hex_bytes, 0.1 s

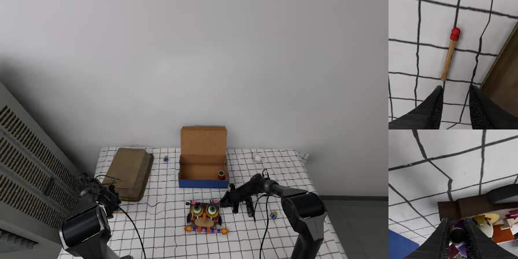R 143 891 345, -63 77 -10, -7 -18 -98, 14. L -358 871 326, 15 99 6, -24 -3 97, 25. Camera 936, 0 73 69, 100 0 0

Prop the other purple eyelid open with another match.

800800800800800800EAE80A7F98037FF7F77F7C26
